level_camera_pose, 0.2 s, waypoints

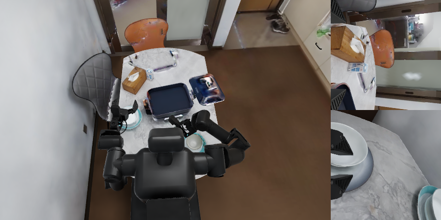R -14 1205 418, -71 67 -21, 20 47 86, 36. L -244 1019 656, 12 23 97, 99 2 -13, 108. Camera 1293, 1 87 49, 100 -1 0
R497801354429567479520547586036 L439755414512523597599502487108

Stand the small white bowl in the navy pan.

R492807352429567479520548586031
